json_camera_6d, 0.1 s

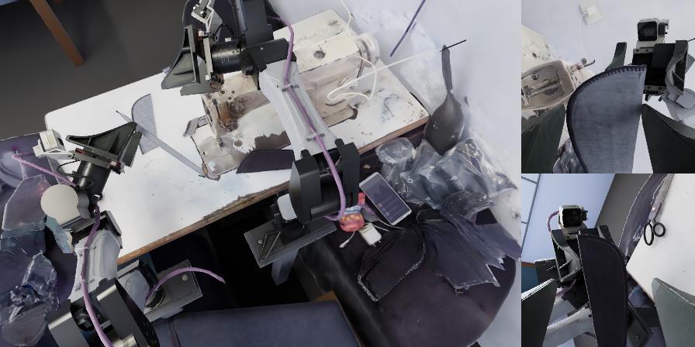R -169 -178 671, -98 11 18, 17 -10 98, 87. L -266 -86 687, 30 -93 20, 20 -14 -97, 69. Camera 857, -1 -44 -90
{"right": {"position": [-0.169, -0.178, 0.671], "rotation": [-0.126, -0.989, -0.079, 0.167, -0.100, 0.981], "gripper": 0.087}, "left": {"position": [-0.266, -0.086, 0.687], "rotation": [-0.931, -0.335, -0.147, 0.203, -0.138, -0.969], "gripper": 0.069}}

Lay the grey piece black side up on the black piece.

{"right": {"position": [-0.174, -0.159, 0.650], "rotation": [-0.176, -0.984, 0.007, 0.042, 0.000, 0.999], "gripper": 0.087}, "left": {"position": [-0.267, -0.090, 0.655], "rotation": [-0.968, -0.248, -0.032, 0.050, -0.067, -0.996], "gripper": 0.062}}
